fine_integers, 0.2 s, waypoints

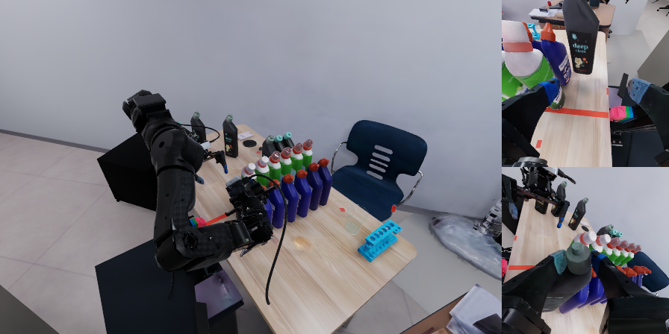R 189 -145 276, 41 91 -10, 80 -31 51, 31. L 155 14 210, 7 -93 -35, -100 -8 0, 93. Camera -120 -639 784, 44 66 -60, 83 -55 0
18890,-14538,27623,-13825,-15430,-17903,3067,15471,1353,20962,15366,-14225,10649,9257

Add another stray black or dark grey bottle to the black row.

18017,-11383,27212,-12360,-15633,-16892,0,15480,1359,20957,15395,-14228,10641,9380
